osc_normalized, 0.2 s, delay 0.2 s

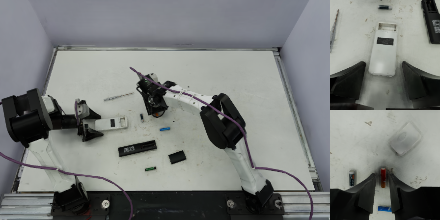R 390 52 18, 46 17 -87, 35 -94 1, 25. L 316 284 19, 23 -92 -33, -97 -25 3, 82. Camera -164 12 939, 51 0 -86, -1 -100 0

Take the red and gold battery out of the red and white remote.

[-0.029, -0.052, 0.255, 0.054, -0.061, 0.100, 0.43, -0.008, -0.004, 0.117, 0.025, 0.011, 0.011, -0.82]
